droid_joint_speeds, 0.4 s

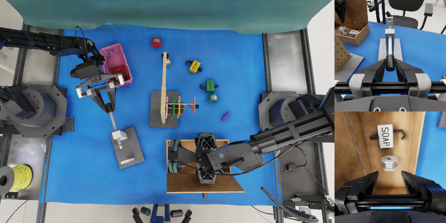R joints 26 9 24 1 55 25, -154 -141 66, 0 0 -100, 100 0 0, 51. L joints 41 10 45 -63 80 147, 2 180 113, -88 -32 -34, -34 94 0, 18. Camera -132 -15 771, 19 0 -98, 2 -100 1

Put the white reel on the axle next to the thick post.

[0.02, 0.03, 0.03, 0.00, -0.07, 0.02, 0.24, 0.00, 0.00, 0.00, 0.00, 0.00, 0.00, 0.78]
